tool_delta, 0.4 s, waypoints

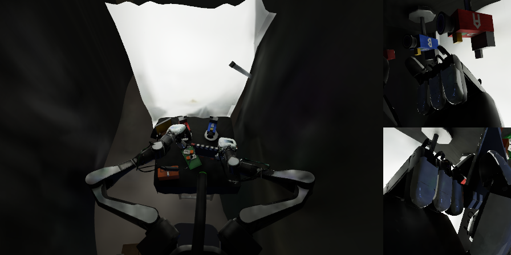R 136 1061 503, -64 76 10, -21 -6 -97, 3, tips 34 84 62, 34 56 67, 21 72 4, 37 72 -9, 51 70 -22. L -22 999 546, 85 49 -19, 22 0 98, 28, tips 27 -100 82, 26 -45 83, 14 -73 20, 29 -74 7, 44 -78 -6. Camera 1182, -1 84 54, 100 1 0

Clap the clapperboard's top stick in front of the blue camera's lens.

R500500500500500500497t500501500i500500500m500500500 L502499532504498497506t500500500i500499500
